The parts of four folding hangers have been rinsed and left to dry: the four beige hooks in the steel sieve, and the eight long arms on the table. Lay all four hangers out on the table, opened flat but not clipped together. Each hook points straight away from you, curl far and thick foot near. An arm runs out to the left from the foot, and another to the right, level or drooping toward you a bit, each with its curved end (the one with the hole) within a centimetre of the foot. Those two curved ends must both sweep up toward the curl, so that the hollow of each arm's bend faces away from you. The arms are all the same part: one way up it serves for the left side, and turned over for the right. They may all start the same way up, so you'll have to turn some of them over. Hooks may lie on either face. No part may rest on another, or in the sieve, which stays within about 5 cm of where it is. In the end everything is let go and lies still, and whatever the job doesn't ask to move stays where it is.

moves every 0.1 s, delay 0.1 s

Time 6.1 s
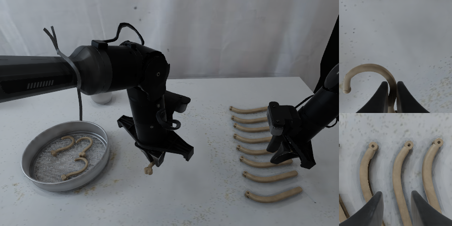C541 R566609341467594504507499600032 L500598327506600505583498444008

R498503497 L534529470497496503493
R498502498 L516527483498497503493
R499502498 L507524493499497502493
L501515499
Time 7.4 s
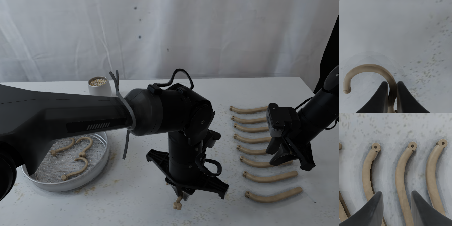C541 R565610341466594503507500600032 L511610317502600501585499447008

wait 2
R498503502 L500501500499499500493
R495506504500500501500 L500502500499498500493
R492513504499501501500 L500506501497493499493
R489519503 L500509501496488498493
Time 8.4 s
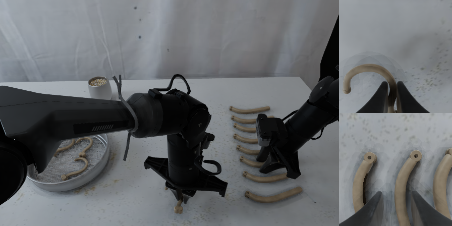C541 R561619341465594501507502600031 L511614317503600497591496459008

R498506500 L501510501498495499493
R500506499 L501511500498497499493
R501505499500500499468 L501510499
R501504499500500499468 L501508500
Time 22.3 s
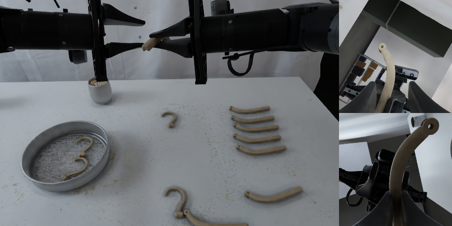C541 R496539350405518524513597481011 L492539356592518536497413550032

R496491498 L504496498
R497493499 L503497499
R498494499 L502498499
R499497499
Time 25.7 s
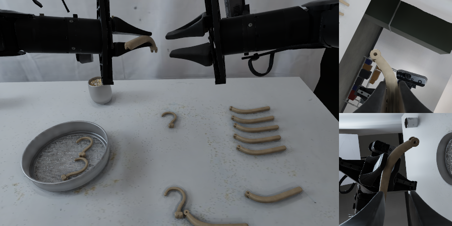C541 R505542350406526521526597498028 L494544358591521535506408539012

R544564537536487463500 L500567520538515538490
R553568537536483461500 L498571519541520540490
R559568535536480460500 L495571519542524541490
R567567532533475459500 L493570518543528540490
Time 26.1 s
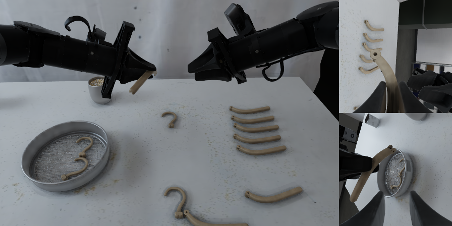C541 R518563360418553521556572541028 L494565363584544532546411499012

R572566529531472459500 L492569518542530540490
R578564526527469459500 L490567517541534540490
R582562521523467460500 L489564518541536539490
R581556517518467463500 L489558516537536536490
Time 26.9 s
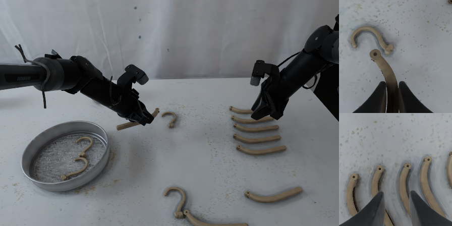C541 R563602371464592513526496597028 L491604371558577527552490415012

R507518506503494496500 L504514504507509506490
R501510507 L503507503504505503490
R499506507 L502503503503503502490
R499504505 L500501503503502502490
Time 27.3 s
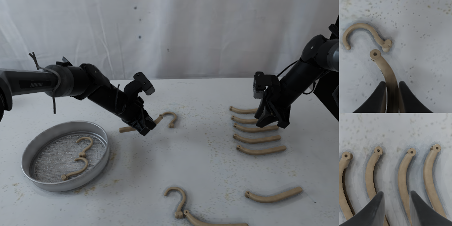C541 R566608371468594511515493599028 L492609371556579526544498410012

R500504504 L500500503503501502490
R500503503 L499500503502501501490
R500503503 L499501502
R500503503 L498500502
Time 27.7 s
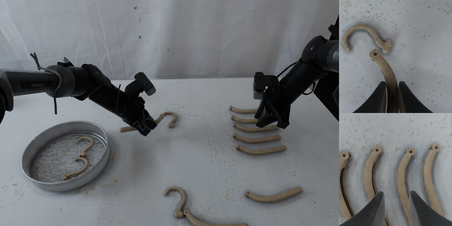C541 R566608371468594511515493599028 L492609371556579527544499410012

R500502504 L498500501
R500501503 L498500501
R500501502
hold
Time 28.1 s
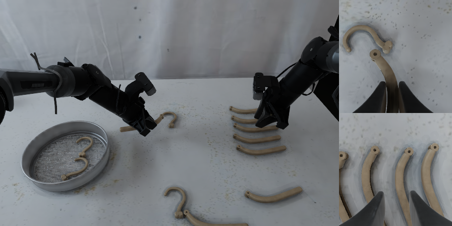C541 R566608372468594513516492598028 L492609372556579527543500410012

hold
hold
hold
hold
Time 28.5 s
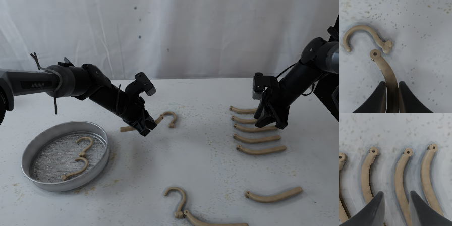C541 R566609372468594513517492598028 L492609372555579527543501410012

R499500502 L500502499500502501490
R498501504 L500504497499504502490
R495508507 L501509498498507503490
R493514510501499501500 L501512499497509503490
R491521508500499501500 L501514498496508503490
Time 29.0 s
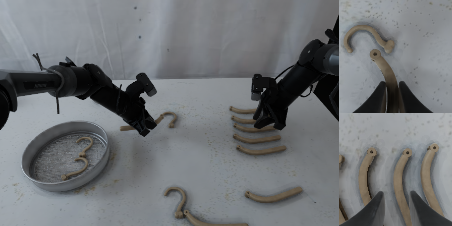C541 R565612373467594512517494598028 L493611373555580525538502408011

R491526505 L500514497496507503490
R493519503 L500513498498504501490
R496512502500499500500 L501512499499501500490
R498505501 L504508500
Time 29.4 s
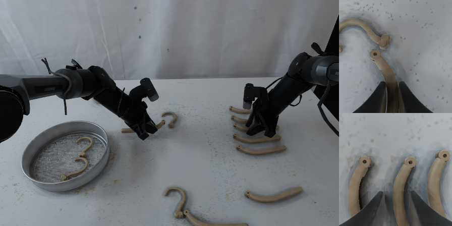C541 R562619374467594511518495598028 L493615372554582520533501406011

L507504499
R501499502501499499471 L506502500
R501498502501499499471 L505500500
R501497502502499499484 L505501500
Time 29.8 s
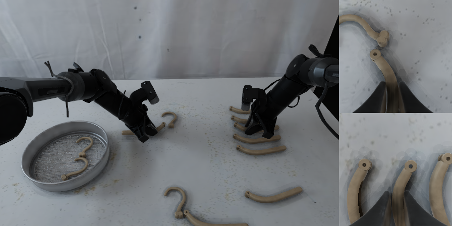C541 R561619374467594511517495598014 L493617373554582520533501405011

R500497502502499499488 L504501499
R501494502501499499488 L504501499499499498518
R501492502501499500488 L504500499499499498518
R500483502 L504500498499499498514
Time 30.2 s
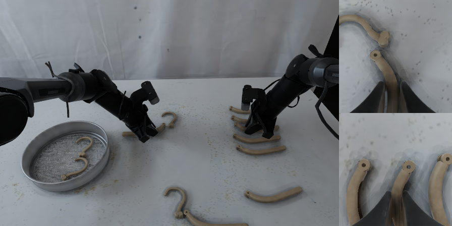C541 R561619374467594511517494598013 L493617373554582520533501406027

R500475503502499499490 L503501498
R493470503501500498490 L499496497
R486468503501501497490 L495491495
R473473504499503497490 L483481490498500501500
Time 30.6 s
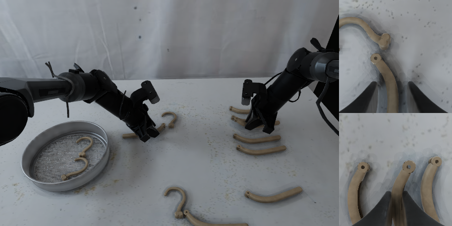C541 R561615375467594512518494598013 L493617373555581520534501406029

R460480504498504498490 L473468485498501502500
R448484503497506498490 L454459477497500506500
R442488503497508499490 L440458468496500509500
R440491500497508499490 L433468461495500513500
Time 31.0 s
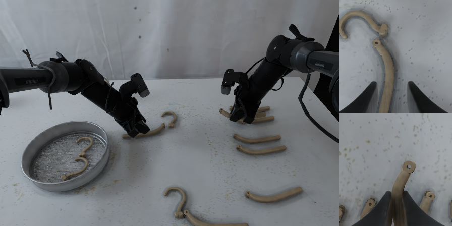C541 R547609377470594513523494597013 L485608368552583519534501406029

R442492498498508499490 L432479457495500516500
R450495495498506499490 L435490453494500518500
R458497494498505499490 L437495452494500519500
R472502495498503499490 L440497451493500518500
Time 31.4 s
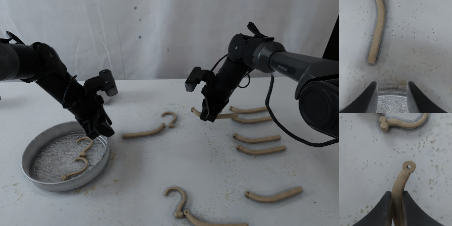C541 R526607376471595512530497595013 L464600356538591516533502406029

R482505495498501499490 L441497451493500518500
R491506496 L452502456494500515500
R495505498499499500490 L463507462494500512500
R499502499 L480512474496501507500
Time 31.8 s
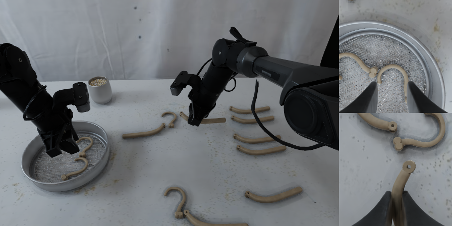C541 R519610374471595510531499595013 L447600342521597510532502405029

R500501499 L491514485497501504500
L497510492
R500498500 L499506497
R500498500 L498505497
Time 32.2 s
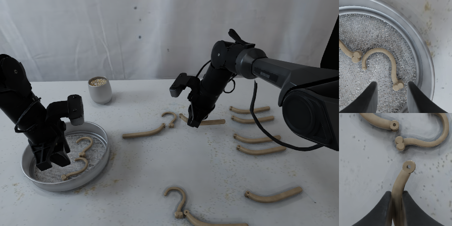C541 R519611373472595510531500595013 L444603337517598506532501405029

R500498500 L498504496
R500498500 L498504496
L498504496
L498504496
L499503496
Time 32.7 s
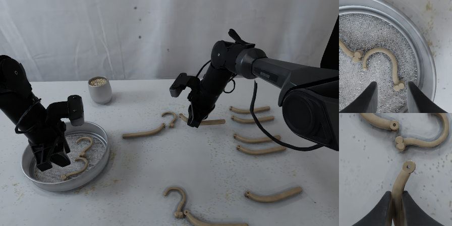C541 R519611373472595510531500595013 L444604337517598507532501405029

L499502497
hold
hold
hold
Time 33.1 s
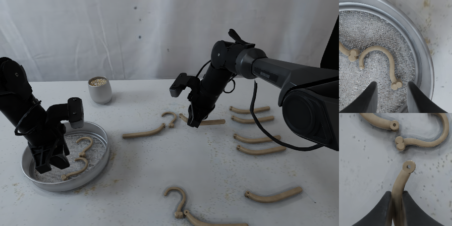C541 R519611373472595510531500595013 L444604336516598506531500405029

hold
R501501500501500499490 L501501501
R502503499501500498490 L501503501499499499500
R499507500502501496490 L502511502
R497509503504501495490 L504517504
R497510505505501495490 L506526504500499498500
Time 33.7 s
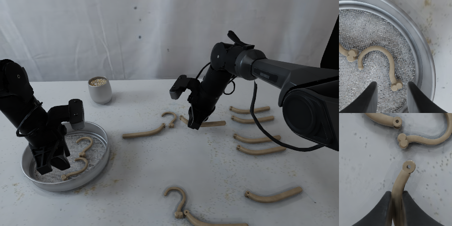C541 R519612373473596509530499595013 L444606336516599505532500405029

R497511504504501496490 L508531503
R498512504503501498490 L507530502
R499513503 L507527502
R499510505 L505518502
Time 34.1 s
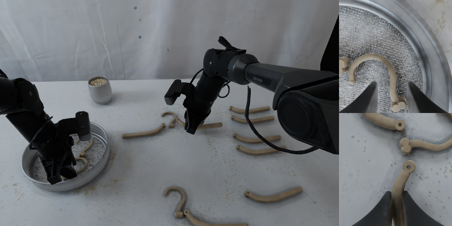C541 R517614373476596513529495595013 L445616337517598505533499405029

R497507505 L504510501
R497506504 L503504501
R499505504 L502503500
R500506503 L502501500500500499471
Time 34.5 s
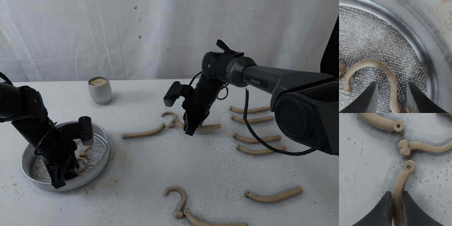C541 R516616373476596513530494595013 L446619337517598505533499405029

R501507502 L503500501500500499471
R501506503501501499518 L502499501500500499485
R501506503501501499518 L502497502501500499493
R502505502501501499514 L503492503501500499493
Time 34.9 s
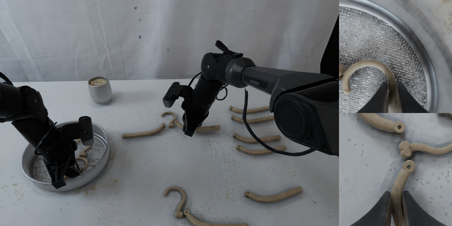C541 R516616373476596513530494595021 L446619337517598505533499405007

R502505502 L503486503501500499493
R503499501 L505470505
R504490500 L507455509502499500493
R509480498 L518445511501495501493
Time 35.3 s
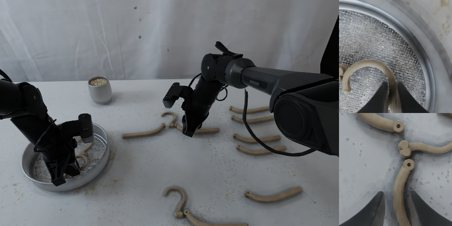C541 R516617373476596514530494595029 L446615338517598506533500406007

R514470496 L528442512500490501493
R524466503501498501500 L545458512498484501493
R532468510503497502500 L557473512498480501493
R549482520504494502496 L567486510498478501493
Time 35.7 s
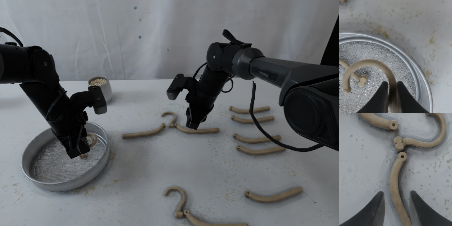C541 R520609374476596515529492595029 L457600343515599508543500410007

R562493526505492502500 L571494508498477500493
R573496528507490501500 L574497503499476499493
R578500526508489501500 L575497498500475499493
R578500522508489500500 L575501493501475498493
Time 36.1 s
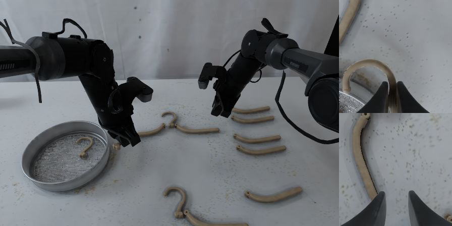C541 R540606383473594519522486597026 L481599345513599510564500423007

R577498519509489500500 L574505489502475497493
R562500515508491500500 L561514488501479497493
R548502511507492500500 L549520489501483497493
R524505508504495501500 L530521495501489498493
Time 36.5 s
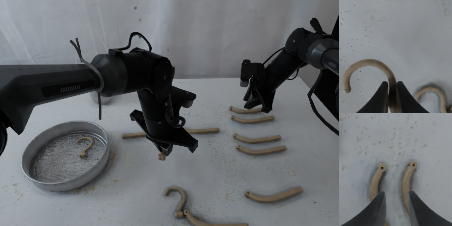C541 R564606390471592527512476596026 L504604340510599512581499441007

R506507507503497501500 L516519501502494498493
R498505504 L508510505502497498493
R495504503 L504504505502499499493
R496502503 L502501503
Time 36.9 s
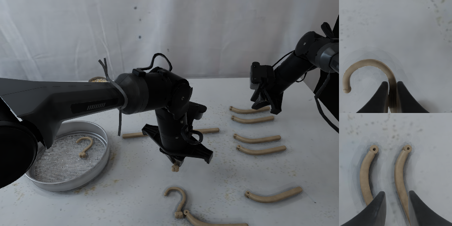C541 R568608392470591528510474596026 L509610339510599513585498447007

R497502502 L501499503
R498500502 L502498503
R498499502 L502497502
R499499502 L502497502
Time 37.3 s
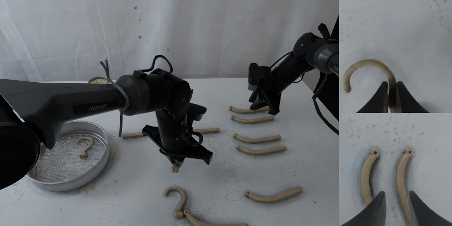C541 R567608392469591527509474596026 L509611339510599514585499447007

R499499502 L502497502
R499499502 L502497502
L502498502
L501498501
hold
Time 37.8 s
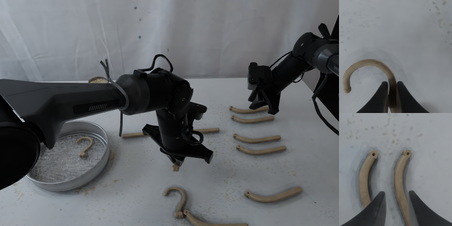C541 R567608392469591528509474596026 L509611340510598514585499447007

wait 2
R500502500499500500506 L500502500500499499493
R500504500499500500506 L500504500
R497512503 L499510500500497499493
R495519505 L497516499499496499493
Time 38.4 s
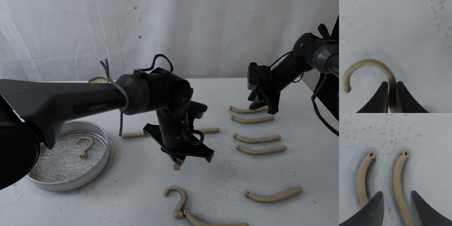C541 R567609393469591528509473596030 L510611341511598516585498448007

R493524507498500501500 L495519498498496499493
R492525507 L495519498498497499493
R492518505 L495518498498497500493
R494511503 L496517498498498500493
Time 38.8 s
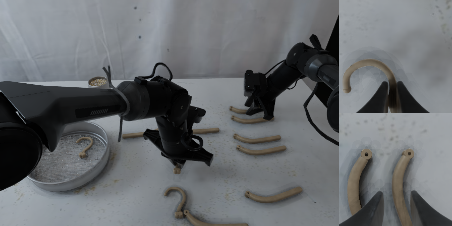C541 R566616395468591527509475596031 L510614340512598517586498450007

R496504502 L496515498
R497500502 L495512498
R499500501500502500469 L495509498498499501515
R499500501500502500469 L495507498498498501515
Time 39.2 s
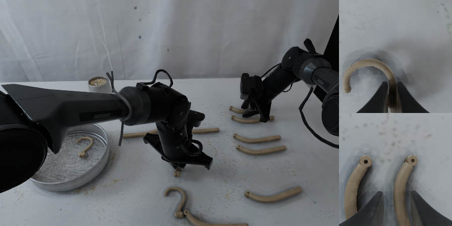C541 R564618395468591526508475596024 L510617341513598517587497450009

R498500501500501500482 L495506498498498501511
R498501499499501500489 L495506498
R498497498499500500489 L495503498
R499493496498500500489 L495499497
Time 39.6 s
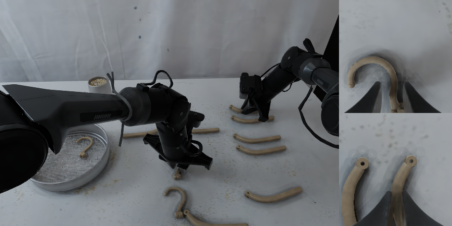C541 R564618396468591528509474596012 L510618340512598516587497451021

R495480495498502502490 L494488495497499500500
R492468495498504504490 L492479494497498499500
R479467490493511510490 L487469490493493496500
R467470485489517517490 L483464488491489494500
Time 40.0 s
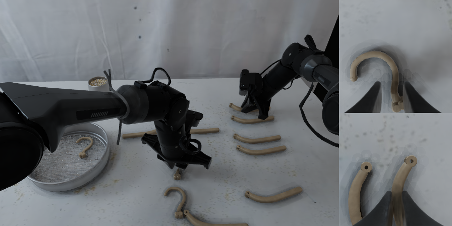C541 R563614395467591526514477596012 L508615339512598514588496453021

R451472480481527526490 L477466486486482489511
R438475475476533532490 L473470484482477486511
R432472471469539535490 L473472484478471481505
R430468469465541536490 L475471484476467478500
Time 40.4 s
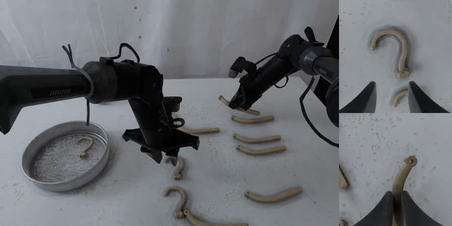C541 R548606388451585520546505589012 L501605336522597504594480473031

R434465468460542535490 L478467486476466475500
R437463468457542535490 L481463488477465474500
R442462466453541533490 L484456492479465472500
R447462465451540532490 L485452495480465470500
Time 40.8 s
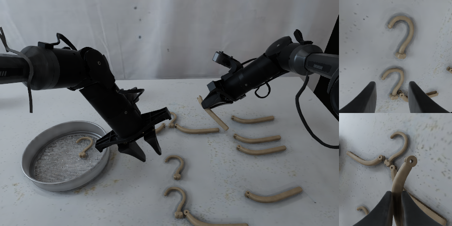C541 R523595375428568511567565536012 L492595334551586497584451525031

R452462463448538530490 L485447500482465468500
R455462462446536530490 L485444504483466467500
R459462462443533529490 L485443509486467467500
R462463462442531528490 L485443512488468467500
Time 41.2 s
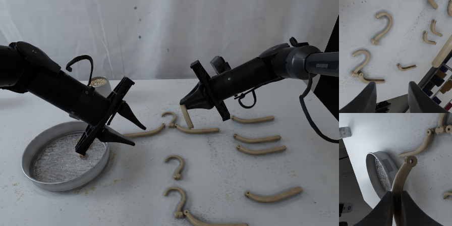C541 R510586364416553509549582471012 L487581335573568508551438559031

R466468466445527525490 L488451513491472470500
R468472470449523522490 L491458514494477474500
R470480479461517517490 L498471511497484481500
R472487486471513513490 L503481510498489487500
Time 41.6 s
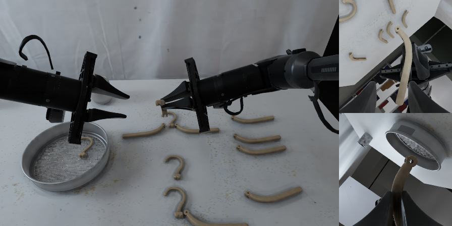C541 R499577353407537509513554417012 L482568340584546528510435576031

R477494493484508508490 L507489506500494493500
R481498497492504504490 L509494503501498496500
R488498499497502502490 L509496500
R493499500 L507497498
